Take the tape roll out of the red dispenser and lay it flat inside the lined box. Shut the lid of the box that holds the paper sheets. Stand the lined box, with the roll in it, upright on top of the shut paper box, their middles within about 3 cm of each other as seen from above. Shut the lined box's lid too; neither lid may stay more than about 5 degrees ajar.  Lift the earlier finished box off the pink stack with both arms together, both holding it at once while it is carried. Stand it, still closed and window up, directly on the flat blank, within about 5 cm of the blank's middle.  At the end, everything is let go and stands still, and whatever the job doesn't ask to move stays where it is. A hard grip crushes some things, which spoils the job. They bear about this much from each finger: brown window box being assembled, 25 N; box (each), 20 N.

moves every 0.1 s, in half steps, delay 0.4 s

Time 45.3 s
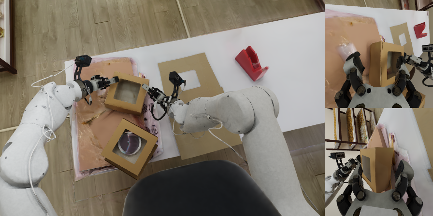C572 R484720348437544565549586490096e552619292 L443711357555563555581445482093e415627256

R512506501 L490500503
R510506501 L492498503
R506504503 L494498501
R504502500
hold
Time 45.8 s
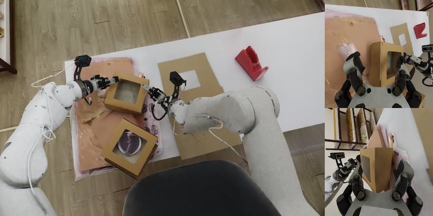C572 R485721348438544565550586489096e552619292 L443711357555563555582445482093e415627256

hold
hold
hold
R479510490504496496500 L508510487510506499500
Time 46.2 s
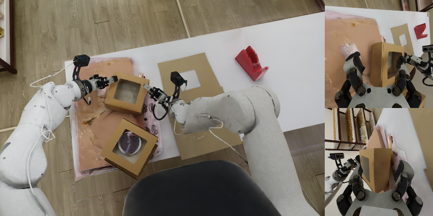C572 R486721348438544565550586489096e551620292 L442711358554563556582445482093e415627256

R458520479509494495500 L515520472520510498500
R439520485506494497500 L534532468510506499500
R437516501 L549538475
R449506508e492526499 L546526487
R461504504e498520502 L531518492
R481504504500500504495 L513512495500500500495
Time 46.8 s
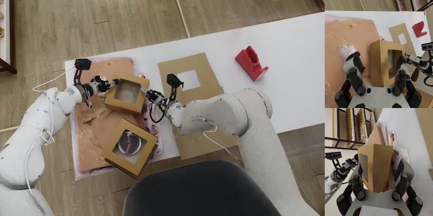C572 R480724346438544565553584494096e548622291 L445714354556558559581447475093e414627255

R492504503500500502495 L506510499500500498495
R494502499500500502494 L504508496498502498494
R494498499500500502494 L504504498498502500494
R494498499500500502495 L506500499500502500494
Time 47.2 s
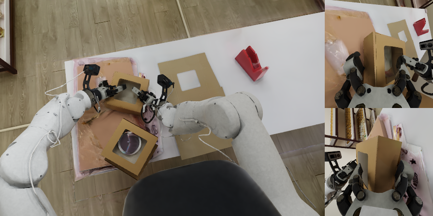C572 R473726347438543565553585494094e545626291 L451718353556558559581448474092e415628256

R494498499500500502495 L508500499500500498494
R494498497500500500507 L508500499500500498495
R494498497 L508500497500502498495
R494492497 L508494497500502498507
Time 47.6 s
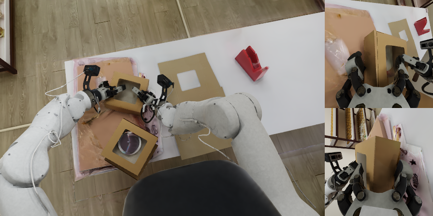C572 R473726348438543565553585494091e545627291 L450719353556558559581448475086e415628256

R496486498 L506486499
R496470498 L506472499
R494458499 L508460499
R494452499 L506454501
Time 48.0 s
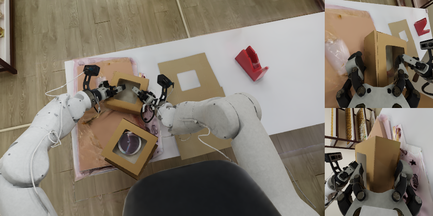C572 R473726348438543566553585494091e545626291 L450719353556558559581447475085e415628256

R494452499 L506454501
R494470499 L508472499
R494486499 L508488499
R494496497 L508498499
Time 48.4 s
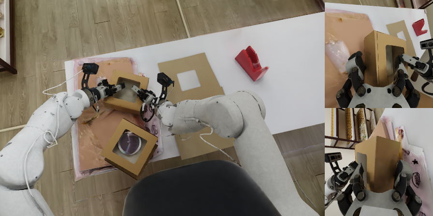C572 R473720348438544566553584494090e546622291 L450712353556558559581447474084e414624255

R494496497 L506498499
R494496497 L506498499
R494496497 L506498499
R494496497 L506498499
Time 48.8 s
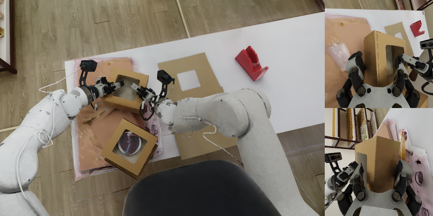C572 R473717348438543566553585494090e547618290 L450709353556558559581447474084e413621254

R494496497 L506498499
R494496497 L506498499
R494496497 L506498499
R494496497 L506498499
R494496497 L506498499
R494496497 L506498499
R517488506500492502500 L528490503498494500500
R539480515500486502500 L548482506498488500500
R561472529502486502500 L570476506500488498500
R567470532502486500500 L574474505500486498500
R555474527502488500500 L564478501500490498500
R558476525502486500500 L566482500500490498500
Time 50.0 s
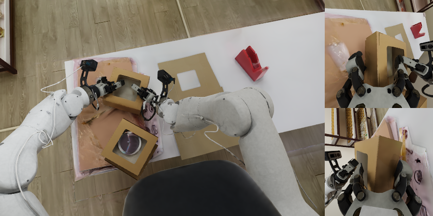C572 R476716348434544561553585496090e550617291 L453707354553559562583448479084e414619255

R564480519500484500500e568490508 L573486498500486498500
R558482523502488500500e564494505 L569488496500490498507
R556488519502488500500 L568496490498488498500
R563492509502484500500 L574502486498484498500
